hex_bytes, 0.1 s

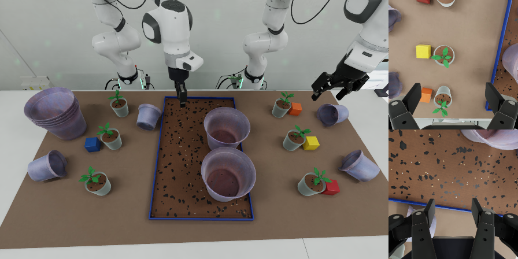R -42 571 554, 4 99 -15, 24 -15 -96, 55. L 462 462 469, -3 100 1, -100 -3 -7, 88. Camera 802, 2 81 58, 100 -2 0

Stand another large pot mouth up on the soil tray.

6BF80A7F781D7E196B61A800800800800800800000
